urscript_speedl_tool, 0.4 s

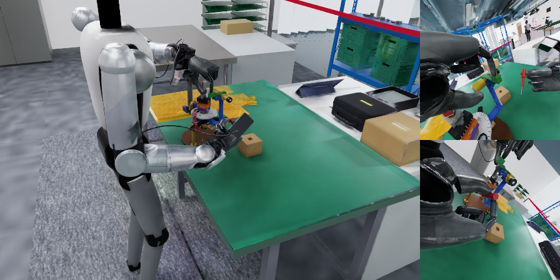R 73 568 1104, -16 -37 91, 78 52 35, 11, tips 60 135 56, 40 126 139, 26 100 68, 2 107 72, -20 113 68. L -12 499 1222, 31 91 -27, -57 41 72, 41, tips 54 -121 96, 5 -137 150, -8 -97 68, -29 -99 69, -49 -97 67. Camera 768, 0 51 86, 100 0 0

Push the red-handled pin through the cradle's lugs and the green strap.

speedl(in_tool([0.016, 0.001, 0.017, 0.00, 0.22, 0.10]), a=5) # right
rq_move(255) # right
set_thumb([0.000, 0.000, 0.000]) # right
set_index([0.000, 0.000, 0.000]) # right
set_middle([0.000, 0.000, 0.000]) # right
set_ring([0.000, 0.000, 0.000]) # right
set_little([0.000, 0.000, 0.000]) # right
speedl(in_tool([0.000, 0.000, 0.000, 0.00, 0.00, 0.00]), a=5) # left
rq_move(135) # left
set_thumb([0.000, 0.000, 0.000]) # left
set_index([0.000, 0.000, 0.000]) # left
set_middle([0.000, 0.000, 0.000]) # left
set_ring([0.000, 0.000, 0.000]) # left
set_little([0.000, 0.000, 0.000]) # left
